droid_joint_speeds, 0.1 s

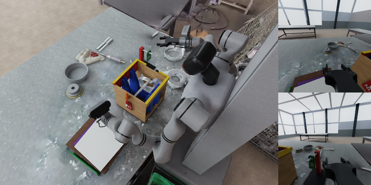R joints -11 122 -55 -104 -103 -60 118, 417 -334 206, 93 23 -28, 23 -97 -2, 64. L joints -11 -114 45 114 129 91 -151, 422 324 216, 78 -23 -58, -26 -96 3, 64. Camera -27 595 1090, 31 -46 -83, -83 -56 0

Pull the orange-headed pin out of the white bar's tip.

[0.46, -0.54, -0.17, -0.34, -0.92, -0.32, 1.58, 0.10, -0.09, 0.36, -0.06, -0.49, -0.63, 0.20, 0.43, 0.38]
